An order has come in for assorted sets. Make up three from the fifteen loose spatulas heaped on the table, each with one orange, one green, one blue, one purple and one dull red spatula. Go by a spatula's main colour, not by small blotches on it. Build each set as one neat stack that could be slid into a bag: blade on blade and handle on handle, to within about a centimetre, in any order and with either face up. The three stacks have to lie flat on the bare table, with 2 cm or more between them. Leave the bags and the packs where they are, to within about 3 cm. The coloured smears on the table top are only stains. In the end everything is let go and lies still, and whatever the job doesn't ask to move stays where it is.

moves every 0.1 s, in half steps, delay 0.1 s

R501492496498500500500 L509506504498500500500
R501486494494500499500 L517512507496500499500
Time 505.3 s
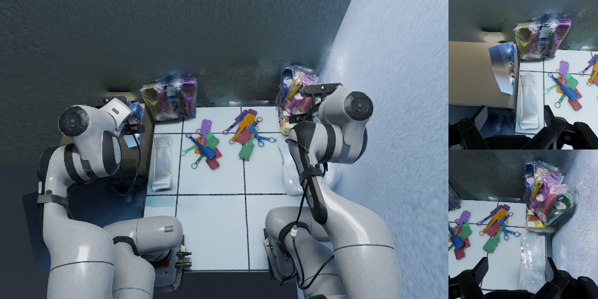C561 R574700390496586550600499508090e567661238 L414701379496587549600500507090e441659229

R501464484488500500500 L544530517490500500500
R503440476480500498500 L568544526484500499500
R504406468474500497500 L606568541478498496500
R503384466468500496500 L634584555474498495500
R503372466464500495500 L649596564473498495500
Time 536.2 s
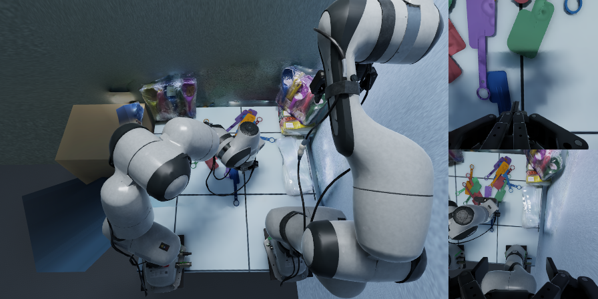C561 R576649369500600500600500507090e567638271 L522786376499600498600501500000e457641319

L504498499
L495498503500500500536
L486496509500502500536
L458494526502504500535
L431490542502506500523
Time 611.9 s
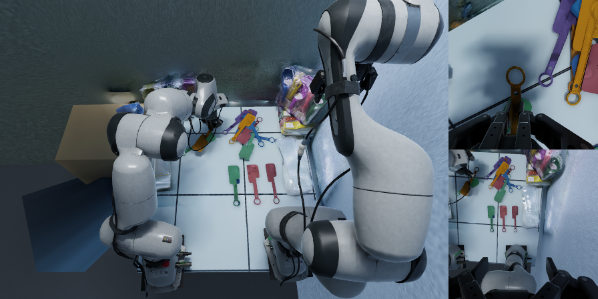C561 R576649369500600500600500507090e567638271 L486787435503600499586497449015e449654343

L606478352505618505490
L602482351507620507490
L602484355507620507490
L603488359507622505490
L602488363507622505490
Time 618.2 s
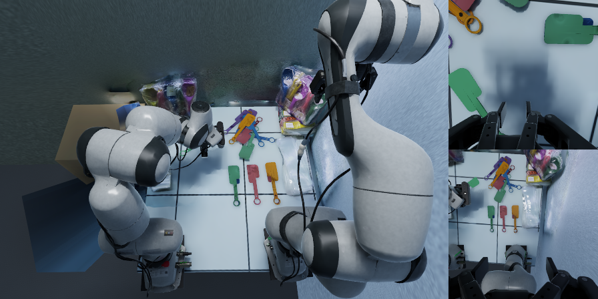C561 R576649369500600500600500507090e567638271 L472784401497600498515499401035e442639321

L386494563505424495500
L423498548503442494500
L453504534501456494500
L480508521499474494500
L494508511499484494500
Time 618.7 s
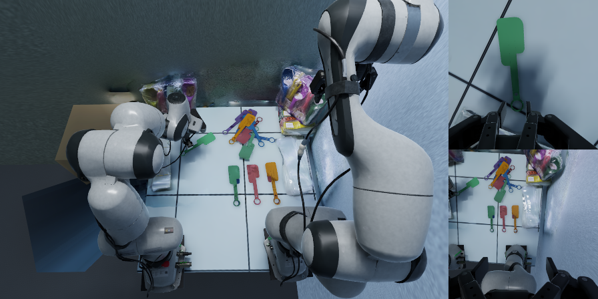C561 R576649369500600500600500507090e567638271 L453783411497600501552502414035e438639323

L501508506499492494500
L501506506499494494500
L499506506499494494500
L499506506499494496500
L497506506
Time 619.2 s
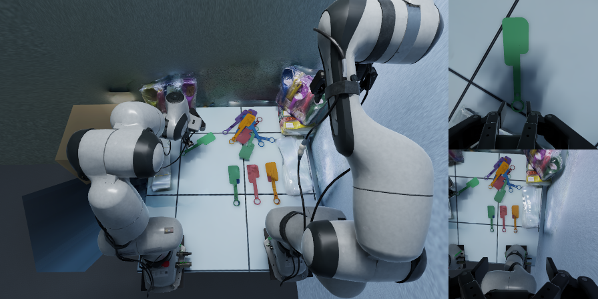C561 R576649369500600500600500507090e567638271 L453783411499600500556501417035e437639324

L497504506
L499502504
hold
hold
hold
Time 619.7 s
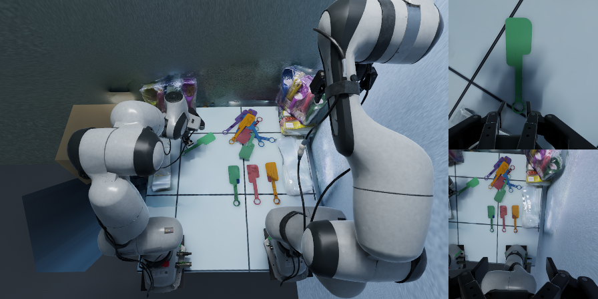C561 R576649369500600500600500507090e567638271 L452784412500600500557500418035e437640325

hold
L504510501
L509522504
L524542513
L538556524
L539564528
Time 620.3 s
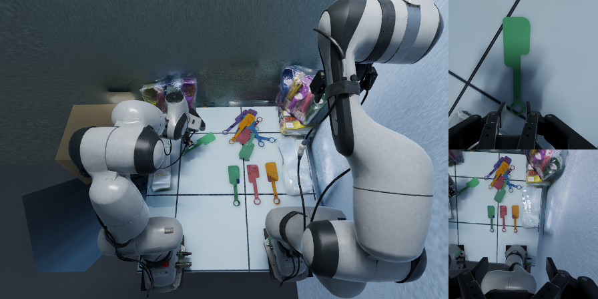C561 R576649369500600500600500507090e567638271 L454786412500600499556499417035e437641327

L532564527
L516552521
L505538517
L500526512506498503500
L498518510506498503500
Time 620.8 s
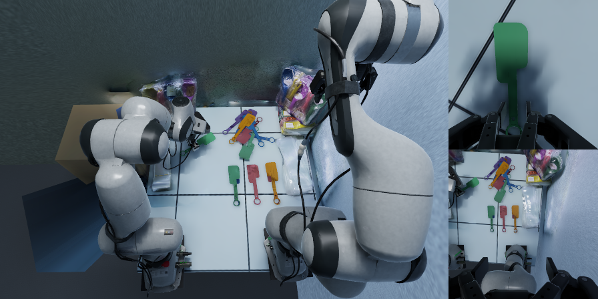C561 R576649369500600500600500507090e567638271 L459796414502600498556497417035e438646336

L498512508505500505500
L499510506505500505500
L500508508505500505500
L500506508505498505500
L500504508506498503500
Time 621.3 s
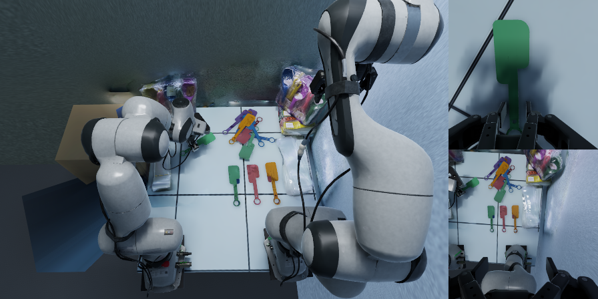C561 R576649369500600500600500507090e567638271 L458798415502600498555497417035e438647337

L501504506506498503500
L501504506506498503500
L501504506506498503500
L502504502
hold
hold
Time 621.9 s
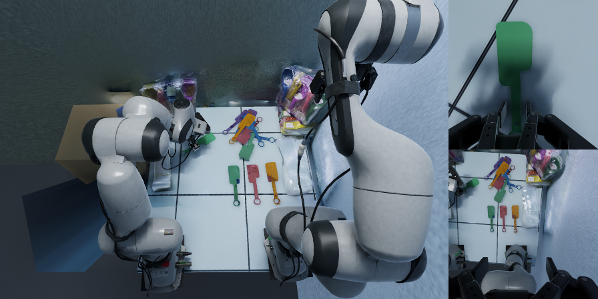C561 R576649369500600500600500507090e567638271 L458798416501600500556499417035e438648338

hold
L499498496
L499498496
L499498496
L499498496
L499498496
L499498496
L499498496500500502464
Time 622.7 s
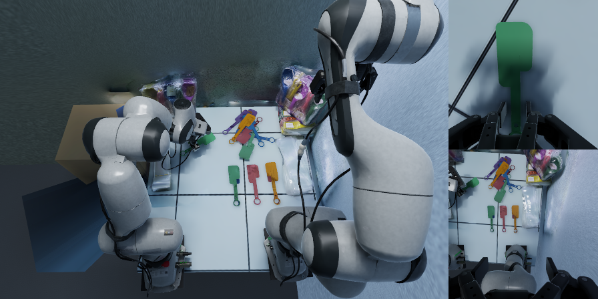C561 R576649369500600500600500507090e567638271 L459799416500600500556500417035e438648338

L499500496500500502464
L499500496500500502465
L496502497498500500481
L496502497498500500486
L496502497498500500486
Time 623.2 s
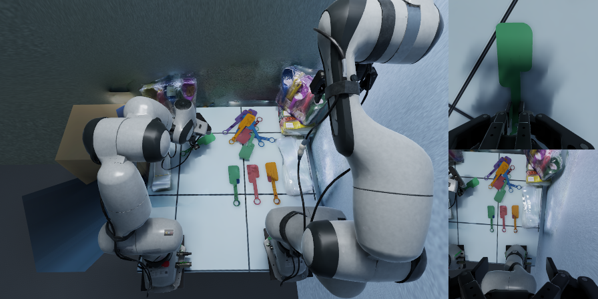C561 R576649369500600500600500507090e567638271 L459798416500600501556501417015e439647337

L496492497498500500486
L496482497
L496464497
L496446497
L498434498
L500430498
L505438495
L507450493
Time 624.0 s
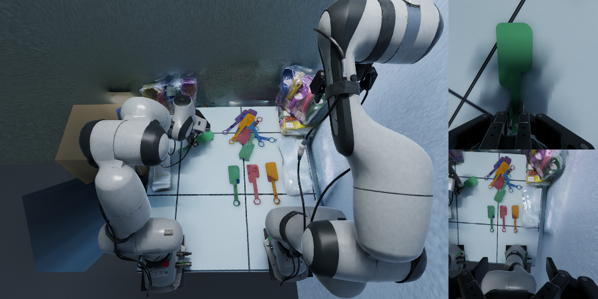C561 R576649369500600500600500507090e567638271 L457792417498600501556502417015e439645334

L510464492
L509474494497502495490
L509482494497502495490
L509484496497502495490
L511486496497502493490
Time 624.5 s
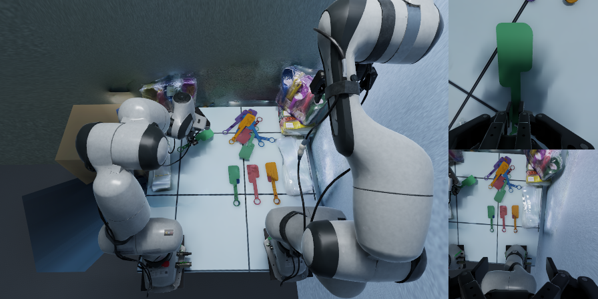C561 R576649369500600500600500507090e567638271 L457788416497600501557503418015e439643330

L511486498497502493490
L511484498497502493490
L507486497
L504488501
L502494500
hold
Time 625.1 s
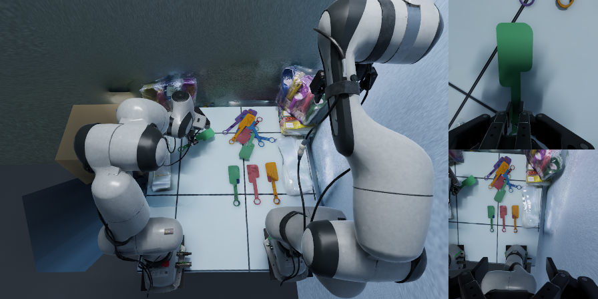C561 R576649369500600500600500507090e567638271 L458786415500600500556500417015e438642329

hold
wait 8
L511500496500496500490
L522496490500492500490
L552490473500482500490
L582486457500470502490
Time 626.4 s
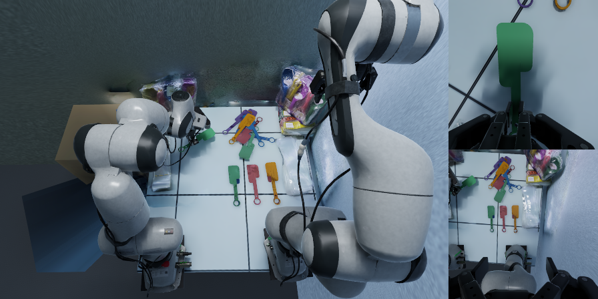C561 R576649369500600500600500507090e567638271 L459786415501600500556500417015e438642329

L623484432502460502490
L652480411502452502490
L666478400502448502490
L669478396504448503490
L665480398504446503490
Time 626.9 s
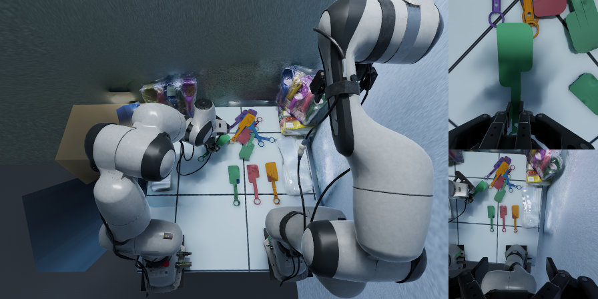C561 R576649369500600500600500507090e567638271 L485786402501600498575498434015e446641325

L662484401504446503490
L659486405504446503490
L661488407504446503490
L662490411504446503490
L667492416504446503490
